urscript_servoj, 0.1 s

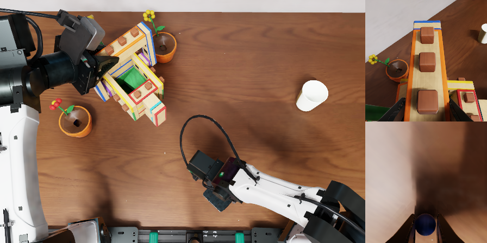R joints 55 89 40 -43 0 8, 127 -80 18, -3 -4 -100, 72 -70 1, 17. L joints 9 83 91 -57 48 39, 361 183 362, 57 -65 -51, -75 -66 1, 31. Camera 24 31 901, 34 0 -94, 0 -100 0
servoj([0.9685, 1.5599, 0.6985, -0.7553, 0.0052, 0.1458]) # right
rq_move(206) # right
servoj([0.1606, 1.4504, 1.5911, -0.9998, 0.8448, 0.6744]) # left
rq_move(167) # left

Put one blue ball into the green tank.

servoj([0.9518, 1.4909, 0.7768, -0.8538, 0.0051, 0.1357]) # right
rq_move(212) # right
servoj([0.1216, 1.5080, 1.6369, -0.9645, 0.8293, 0.6480]) # left
rq_move(255) # left
